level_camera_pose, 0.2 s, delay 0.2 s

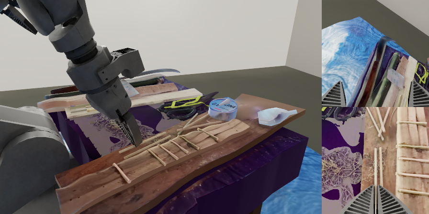R -59 318 526, 32 91 27, 65 -1 -76, 4. L -401 97 910, 65 64 41, 73 -37 -57, 119. Camera 348, 0 40 92, 100 0 0
R485579382532591527565499424004 L400524477565564541573463443119

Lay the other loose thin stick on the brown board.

R485581382532591527565500424001
